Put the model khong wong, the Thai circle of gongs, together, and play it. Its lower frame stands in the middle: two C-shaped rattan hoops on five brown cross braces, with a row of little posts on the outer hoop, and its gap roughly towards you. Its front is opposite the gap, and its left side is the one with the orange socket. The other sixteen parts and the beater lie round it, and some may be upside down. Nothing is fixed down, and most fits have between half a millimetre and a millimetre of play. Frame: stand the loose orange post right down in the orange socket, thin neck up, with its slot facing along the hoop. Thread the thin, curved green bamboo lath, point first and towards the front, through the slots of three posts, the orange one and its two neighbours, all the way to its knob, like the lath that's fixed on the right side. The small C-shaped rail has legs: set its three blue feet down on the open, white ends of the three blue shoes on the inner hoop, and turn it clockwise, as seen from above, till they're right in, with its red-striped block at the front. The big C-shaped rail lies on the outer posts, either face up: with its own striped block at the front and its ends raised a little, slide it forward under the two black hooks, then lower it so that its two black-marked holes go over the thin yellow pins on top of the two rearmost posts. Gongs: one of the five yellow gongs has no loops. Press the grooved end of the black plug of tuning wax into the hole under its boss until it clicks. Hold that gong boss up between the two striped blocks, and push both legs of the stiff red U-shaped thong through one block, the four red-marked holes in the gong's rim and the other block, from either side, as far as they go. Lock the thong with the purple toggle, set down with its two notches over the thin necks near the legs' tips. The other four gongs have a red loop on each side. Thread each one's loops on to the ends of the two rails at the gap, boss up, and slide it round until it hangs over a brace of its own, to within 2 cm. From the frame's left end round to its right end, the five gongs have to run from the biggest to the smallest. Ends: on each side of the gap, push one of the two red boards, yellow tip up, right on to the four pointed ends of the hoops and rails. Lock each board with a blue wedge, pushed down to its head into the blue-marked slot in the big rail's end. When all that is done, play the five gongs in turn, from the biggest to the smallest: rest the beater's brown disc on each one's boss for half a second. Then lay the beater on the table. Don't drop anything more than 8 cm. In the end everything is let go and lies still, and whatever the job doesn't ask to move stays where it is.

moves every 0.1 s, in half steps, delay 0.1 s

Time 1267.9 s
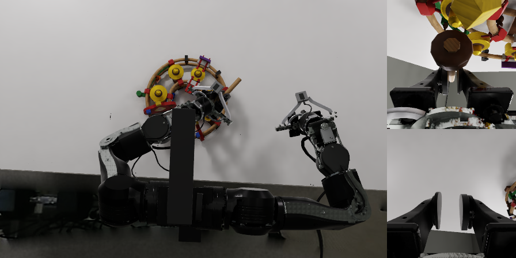C581 R577856319492589546402501481025e597797248 L526861336560562551428514568013e446833288

L504506496
L504506496
L504508496
L502506496
L502506496
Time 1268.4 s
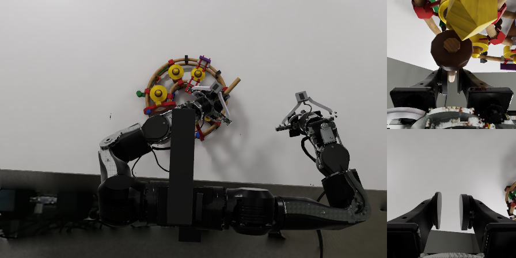C581 R577856319492589546402501481025e597797248 L525863336560562551428514568013e446834288

L504506496
L504508496
L504508496
L504508494
L502510494
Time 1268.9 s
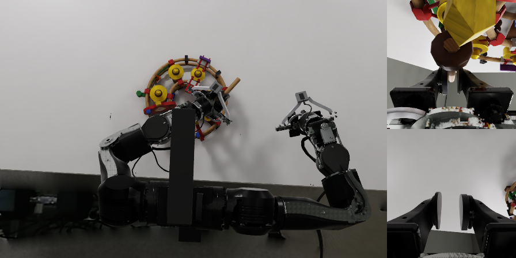C581 R577856319492589546402501481025e597797248 L525863336560561551428514568013e446834288

L502510494
L502512494
L502512494
L502514492
L502512492
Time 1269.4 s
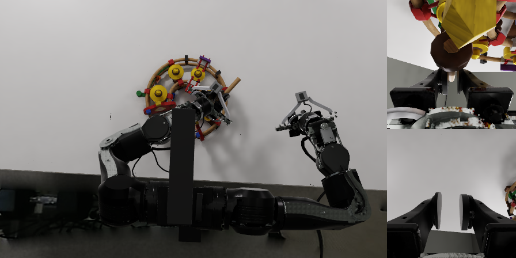C581 R577856319492589546402501481025e597797248 L526863336560561551428514568013e446834288

L502512492
L502512492
L502510492
L500508492
L500508494
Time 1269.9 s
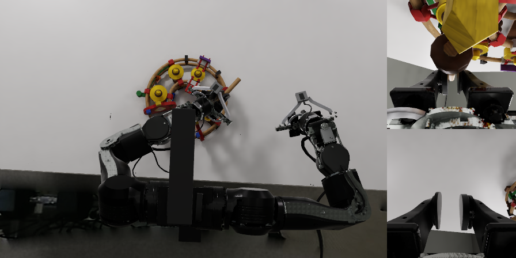C581 R577856319492589546402501481025e597797248 L526864336560561552428513568013e446834288

L500506494
L500506496
L500504496
hold
hold
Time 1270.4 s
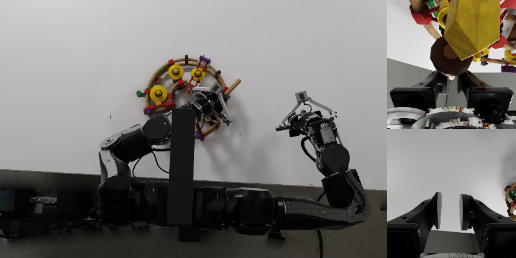C581 R577856319492589546402501481025e597797248 L526864336560562551428514568013e446834288

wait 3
L500488502
L500476502
L500462506
L503452514508498496490
L499448520510498496490
L499450520508498496490
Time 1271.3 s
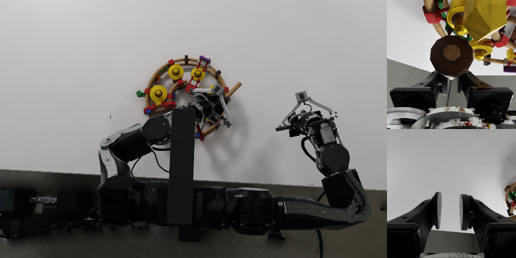C581 R577856319492589546402501481025e597797248 L526861333560564548429515569013e446833289

L499450520508496496490
L501448520508496496490
L501446518508498496490
L501444518508498494490
L499444520508496494490
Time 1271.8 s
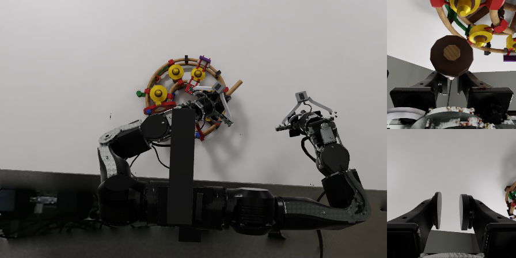C581 R577856319492589546402501481025e597797248 L526854333560564548429515569013e445832291

L499450520508496496490
L501448518508498496490
L501448516508498496490
L503444518508496494490
L503444518508496494490
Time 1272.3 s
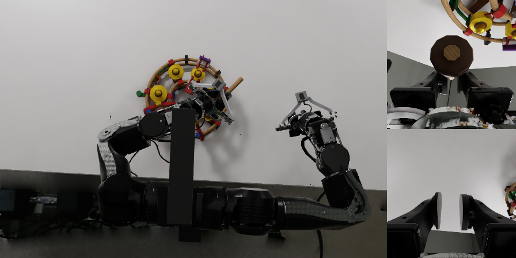C581 R577856319492589546402501481025e597797248 L526847334559565548429514569013e446830294

L503444516508498494490e510496508
L503446514508498494490e512498505
L507458514508498494490
L506474510508500494490
L503478512508498496490
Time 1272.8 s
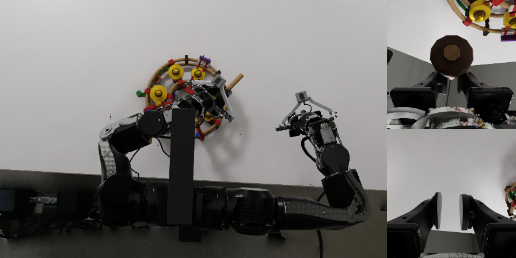C581 R577856319492589546402501481025e597797248 L526842334559564548429514568013e447829295

L501478512508498496490
L503478512506498496490
L503480512506498496490
L501484512506498496490
L500488506
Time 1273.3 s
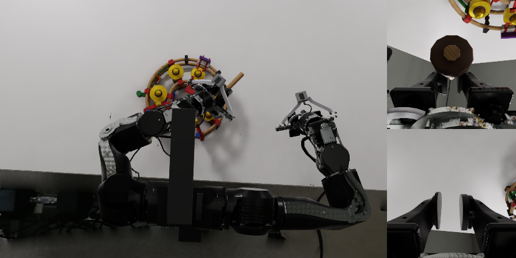C581 R577856319492589546402501481025e597797248 L526840335560563550428514568013e447829295

L500494502
L500498502
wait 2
L492502502504500502490e492500496
L474510503514504503490e471504485
L452520498526512509490e445508468
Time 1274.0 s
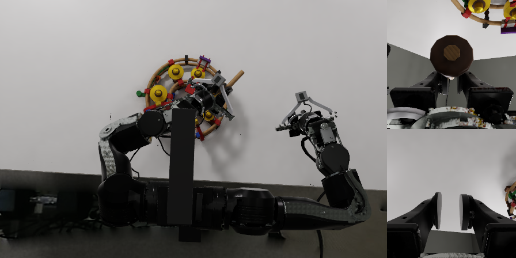C581 R577856319492589546402501481025e597797248 L525838337561558554429510570013e443829293

L423538483535518517490e414506450
L408546462539526522490e395498432
L405554430537538526490e383486421
L408558400531548529490e380470413
L411558374521554531490e384454411
